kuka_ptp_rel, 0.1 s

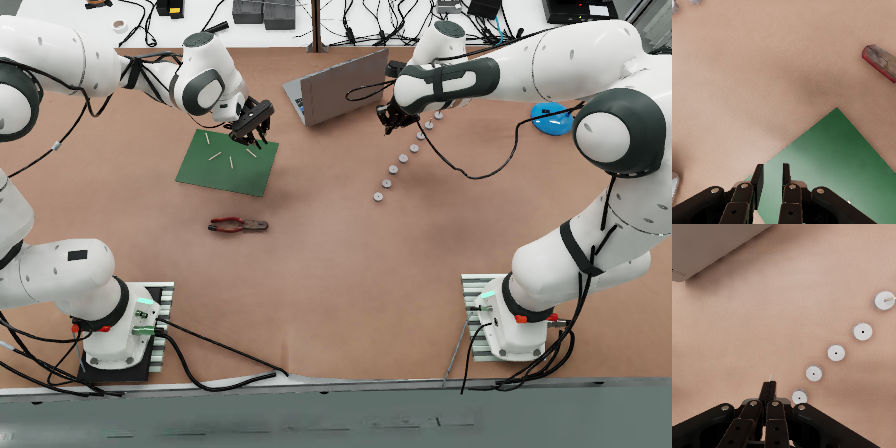R joints 9 8 22 -130 14 144 19, 474 -213 171, 1 22 -98, 1 -98 -22, 3. L joints 12 25 -45 -122 5 144 106, 467 165 125, -11 -25 -96, -62 77 -13, 22. Camera -222 -25 1076, 40 -3 -91, -3 -100 2

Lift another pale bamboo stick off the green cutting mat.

R: PTP_REL {A1 0.16, A2 1.14, A3 -1.11, A4 0.60, A5 -3.35, A6 -0.54, A7 1.51}
R: GRIP(0.0)
L: PTP_REL {A1 -0.59, A2 0.01, A3 1.42, A4 -0.70, A5 3.60, A6 0.78, A7 2.06}
L: GRIP(20.6)
